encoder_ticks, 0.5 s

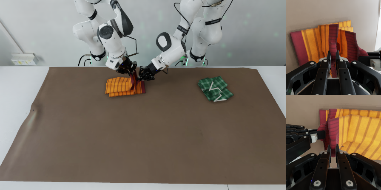R joints 26 -15 5 -140 22 123 9, 349 -118 131, -15 26 -95, 15 -95 -28, 12. L joints -64 0 8 -137 -94 160 32, 357 -66 88, 12 -72 -68, -2 -69 73, 12. Camera 1052 -40 879, -59 0 -81, -1 100 1
2340,1878,2100,457,2298,3447,2147,12,1318,2051,2143,485,981,3867,2414,12

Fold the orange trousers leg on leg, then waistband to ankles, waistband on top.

2349,1944,2112,480,2305,3473,2156,0,1330,2065,2150,464,923,3835,2502,1
